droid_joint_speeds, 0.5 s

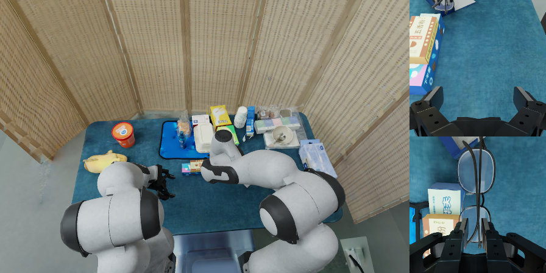R joints 13 5 14 -142 0 148 64, 427 -25 117, 1 3 -100, -99 -15 -1, 17. L joints 32 -8 -21 -163 -65 126 104, 329 181 115, 7 -70 -71, -99 -11 0, 85. Camera -84 47 1225, 54 -1 -84, 3 -100 3

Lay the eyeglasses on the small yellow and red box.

[0.13, 0.21, 0.01, 0.29, -0.08, -0.09, 0.23, 1.00, 0.00, 0.00, 0.00, 0.00, 0.00, 0.00, 0.00, 0.00]
